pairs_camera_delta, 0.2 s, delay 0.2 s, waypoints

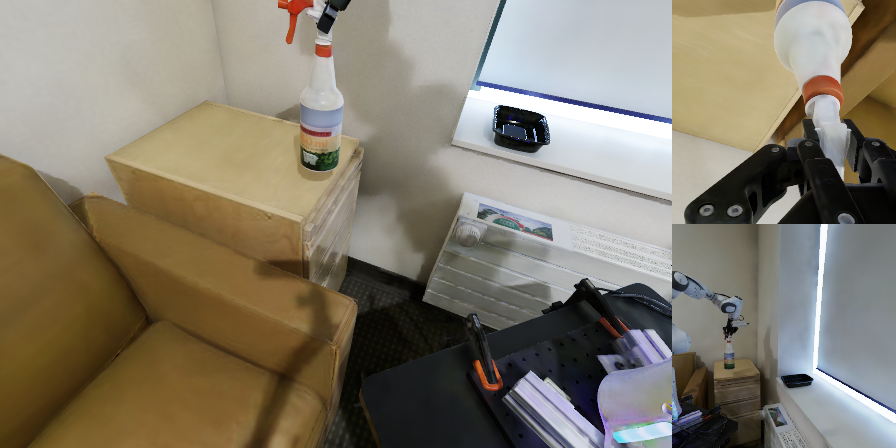R -18 -340 549, -48 67 57, 10 69 -72, 24. Camera 482, 7 -72 -69

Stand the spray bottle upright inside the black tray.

position x=+107 y=-5 z=-6 rotation rx=-0.7 ry=+12.5 rz=+11.5 grip=-24
